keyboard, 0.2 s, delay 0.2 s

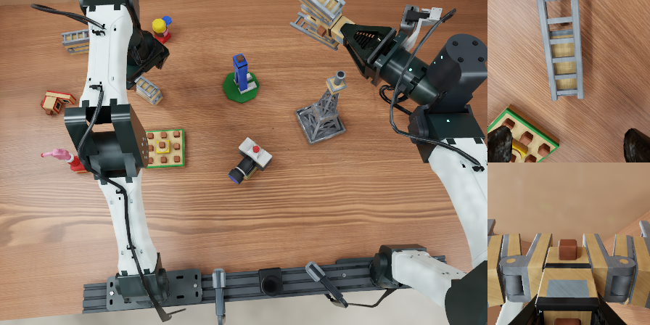R 173 555 407, -73 6 68, 26 95 20, 31. L -231 762 453, -1 100 1, 69 0 73, 64. Camera 883, -1 95 31, 100 1 0

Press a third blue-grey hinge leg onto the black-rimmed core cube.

R> x16 L> a1 f6 s1 q1 x1
